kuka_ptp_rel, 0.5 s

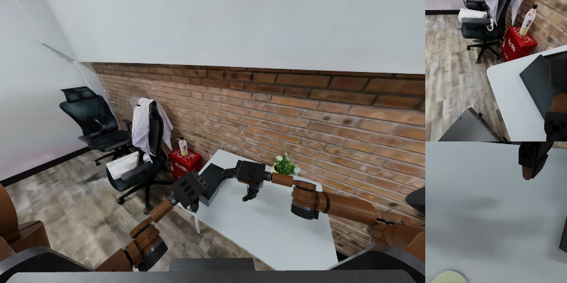R joints 113 -67 41 95 -14 -8 -134, 484 -149 113, -17 7 -98, -87 -48 12, 132, tips -93 -52 164, -167 -193 133, -142 -215 130, -37 -90 43, -19 -109 34. L joints -69 -111 -71 97 -134 -17 6, 502 83 72, 35 7 -93, 92 -20 33, 0, tips -93 89 131, -90 101 130, -44 75 94, -37 90 43, -18 109 36. Torso joints 500. Base. Camera 91 0 717, 82 -1 -57, -1 -100 0

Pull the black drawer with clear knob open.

R: PTP_REL {A1 -3.33, A2 -0.62, A3 1.81, A4 1.12, A5 -0.94, A6 1.39, A7 -0.48}
R: GRIP(131.0)
